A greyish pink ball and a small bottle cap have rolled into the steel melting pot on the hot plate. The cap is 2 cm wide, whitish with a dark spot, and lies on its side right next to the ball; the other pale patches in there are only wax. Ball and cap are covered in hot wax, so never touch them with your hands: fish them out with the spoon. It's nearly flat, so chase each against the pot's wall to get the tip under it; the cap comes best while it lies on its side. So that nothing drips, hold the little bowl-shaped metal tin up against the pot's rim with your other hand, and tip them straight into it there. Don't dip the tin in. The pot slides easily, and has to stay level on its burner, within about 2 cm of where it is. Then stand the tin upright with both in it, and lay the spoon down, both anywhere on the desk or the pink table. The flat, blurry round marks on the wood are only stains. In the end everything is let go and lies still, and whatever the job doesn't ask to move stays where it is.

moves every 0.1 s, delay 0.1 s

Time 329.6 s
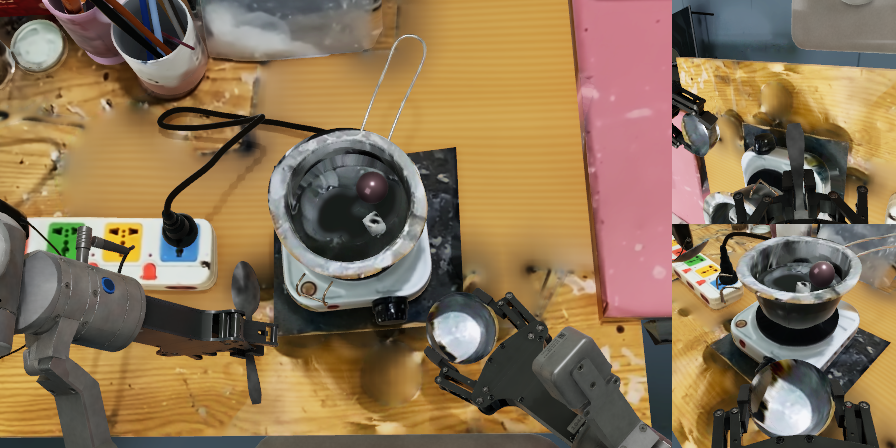C574 R507699281431536562567500574061e567670161 L466687277556583494417555487009e372611233

R483491506 L511484518494482493492
R483492505501501502490 L512485519493483493492
R483491506 L512485520493484492492
R485493506501501501490 L514486521493484492492
R486492507 L514487521493483492492
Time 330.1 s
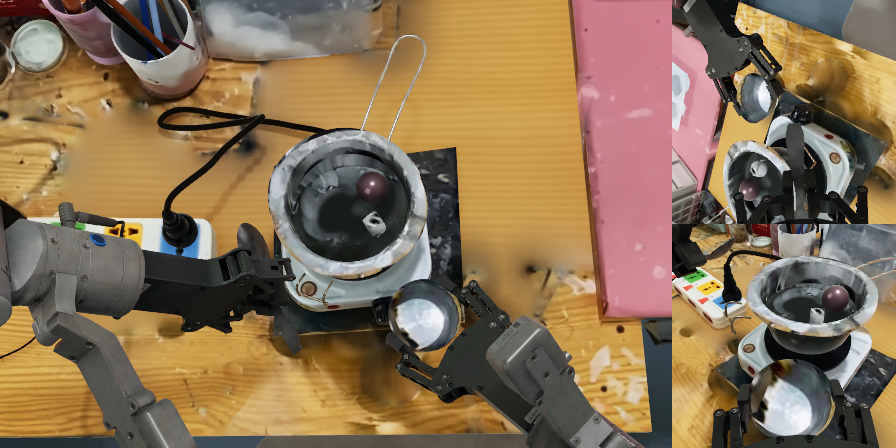C574 R499696284432534565569500573061e563673163 L473680286568574503435561455009e372612234

R489494505 L515488520493484492492
R492495505 L515488520492485491492
R496497503 L515489520492485491492
R498499502e507501503 L515490521492485491492e502506509
Re509500502 L516491519491485491492e503507509
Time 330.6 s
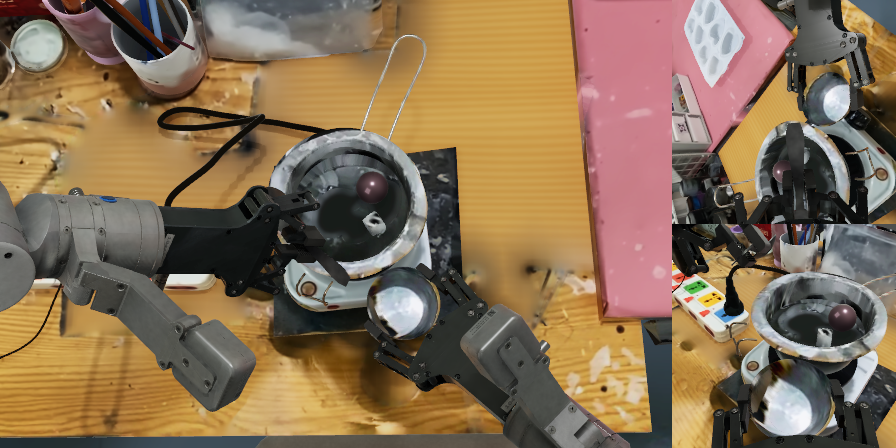C574 R496695286432533565569500572061e562675165 L481673296576563514462561430009e374612238

L516492519490485490492
L515493518491486490492
L514494518491486490492
L514496517490487489492
L514497517490488489492
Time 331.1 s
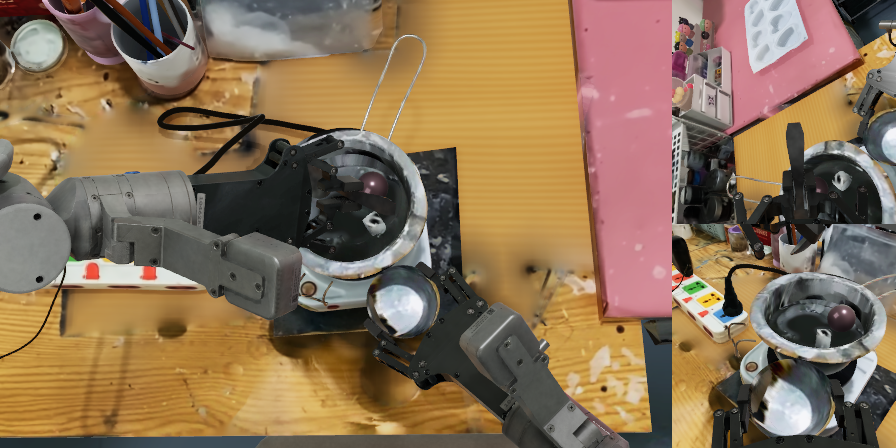C574 R496695286432533565569500573061e563675165 L490669305583551524494550414009e376614243

L513499516490488489492
L512499515490488489492
L511501514490488488492
L511502513490489488492
L506502507494494493492
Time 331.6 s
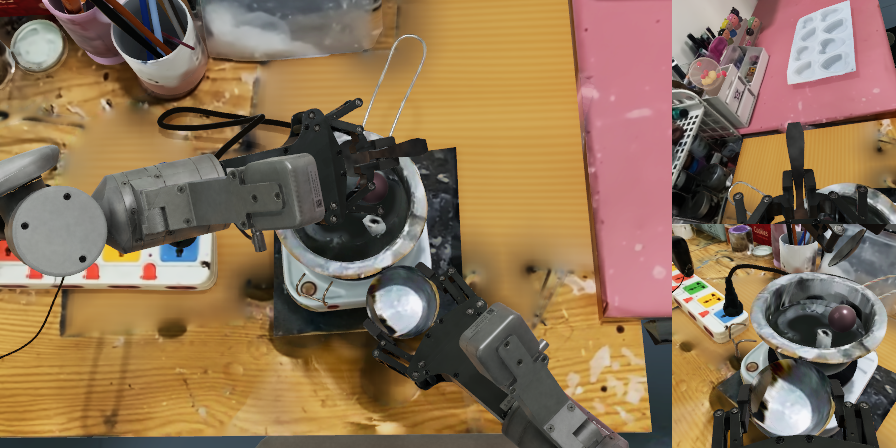C574 R496695286432533565569500573061e563675166 L497668312586538534523531408009e378618248

L505502507495495493492e502511504
Re505499500 L506501509493493491492
Re505499500 L506504507493493492492
L505503506494494492492
L504503506494495492492
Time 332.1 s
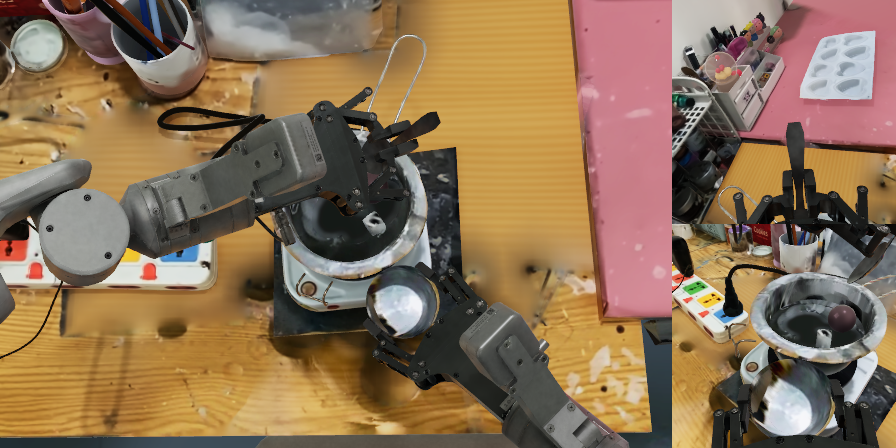C574 R496695286432533565569500573061e564675166 L500669315587530539535517408009e380622251

L503503506494495492492
L502502505495495494492
L502503504495495494492
L503502504494496492492
L502503502496498495492
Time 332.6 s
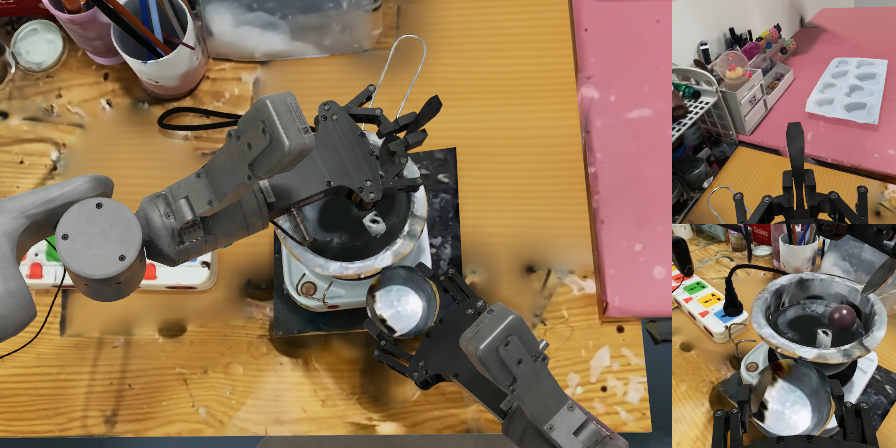C574 R496695286432533565569500573061e564675166 L502670317587523543544502410009e381625252

L500501502
L499499502
L499499502
L499500502
L499500502
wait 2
